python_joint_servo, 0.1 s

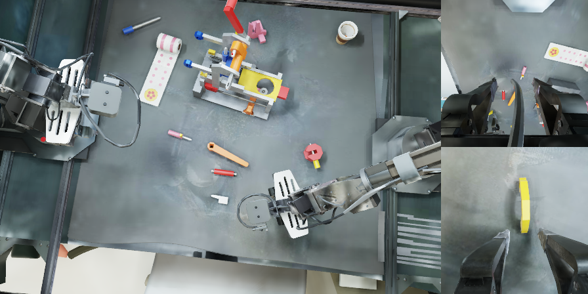R joints 26 8 31 -6 34 13, -167 -119 30, -7 26 -96, 95 33 2, 33. L joints -14 -40 30 2 87 -14, -35 288 250, -1 -22 -98, 100 0 -1, 48. Camera -196 22 919, 19 1 -98, 9 -100 1
right.servo_j([0.462, 0.146, 0.544, -0.111, 0.597, 0.234])
right.gripper.move(0.033)
left.servo_j([-0.239, -0.698, 0.518, 0.043, 1.527, -0.252])
left.gripper.move(0.048)

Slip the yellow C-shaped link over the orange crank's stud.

right.servo_j([0.464, 0.165, 0.553, -0.124, 0.569, 0.251])
left.servo_j([-0.238, -0.678, 0.507, 0.053, 1.518, -0.261])
left.gripper.move(0.049)
